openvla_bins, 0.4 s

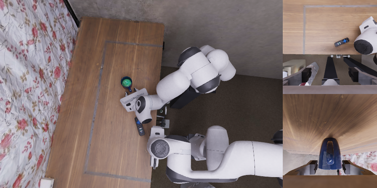R -75 -19 1202, -39 -67 63, -90 42 -10, 52. L 69 279 900, -1 25 97, 10 -96 25, 78. Camera 1252, 0 -25 -97

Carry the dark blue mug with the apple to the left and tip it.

128 128 128 128 128 128 169 128 128 128 128 128 128 254
